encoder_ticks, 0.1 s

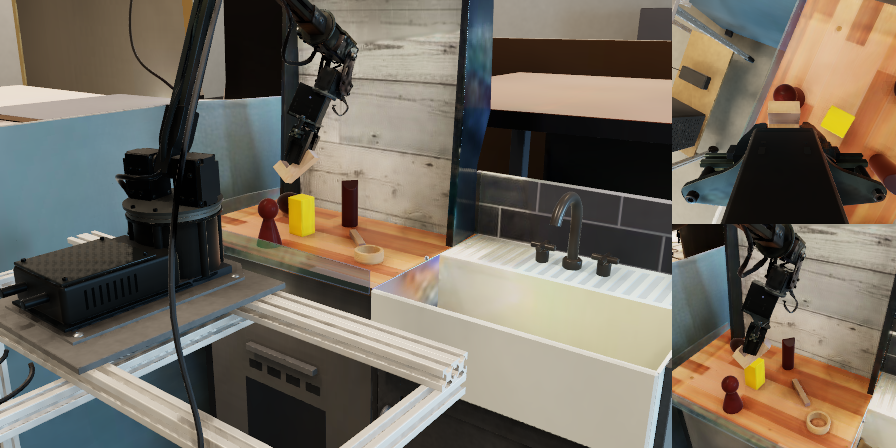R joints 13 27 0 19 82 -106, 305 122 134, -37 23 -90, 87 43 -24, 28. Camera -396 -559 329, 72 63 -29, 65 -76 0
2197,2351,2048,2259,2984,837,28

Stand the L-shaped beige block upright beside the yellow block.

2263,2335,2012,2184,2971,959,17
